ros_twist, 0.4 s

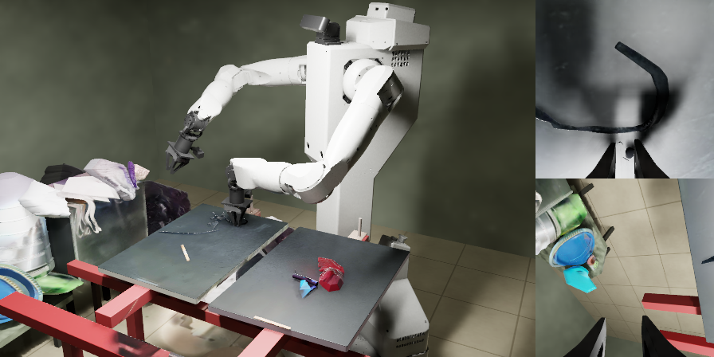R 651 -170 207, 45 -19 -87, -31 88 -35, 25. L 435 -27 12, 0 0 -100, -78 63 0, 13. Camera 949 1773 875, -31 -89 -34, -94 33 0

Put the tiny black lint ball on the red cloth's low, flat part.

right_twist: {linear: {x: 0.000, y: 0.000, z: 0.000}, angular: {x: 0.00, y: 0.00, z: 0.00}}
right_gripper: {position: 0.025}
left_twist: {linear: {x: 0.001, y: -0.001, z: 0.002}, angular: {x: -0.01, y: 0.01, z: 0.00}}
left_gripper: {position: 0.000}
